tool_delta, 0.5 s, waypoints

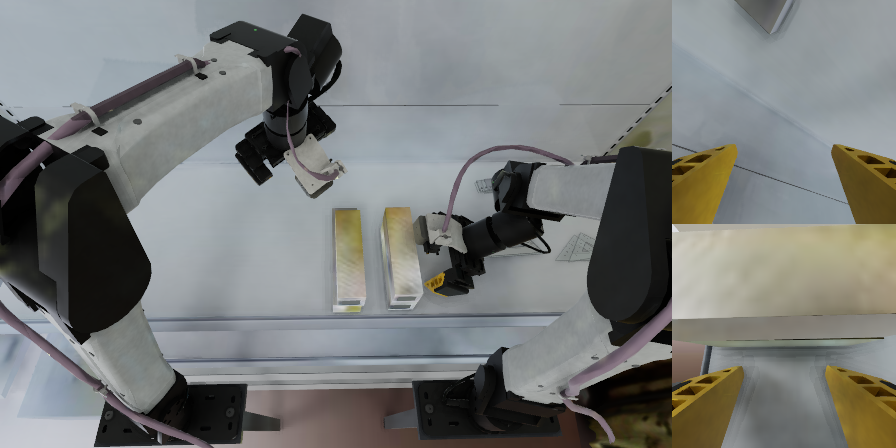R 171 593 267, -63 78 -1, -2 0 100, 81. L -76 462 402, -9 93 34, -76 16 -63, 93. Camera 620, 1 87 50, 100 -1 0

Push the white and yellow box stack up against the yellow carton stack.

R515497511501494500501 L500500500500500500501
